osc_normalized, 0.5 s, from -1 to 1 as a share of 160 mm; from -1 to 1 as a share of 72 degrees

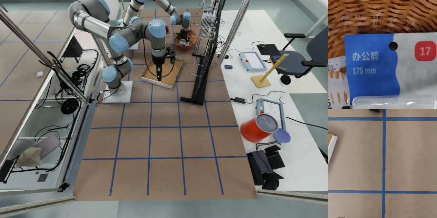R 402 -504 357, 0 0 -100, 1 -100 0, 88. L 650 310 27, -3 8 -100, -94 34 5, 82. Camera 433 -1113 997, -1 48 -87, 100 -1 -1

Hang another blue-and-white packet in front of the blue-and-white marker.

[0.000, 0.000, 0.000, 0.000, 0.000, 0.000, -1.00, 0.000, 0.000, 0.177, 0.000, 0.000, 0.000, 0.04]
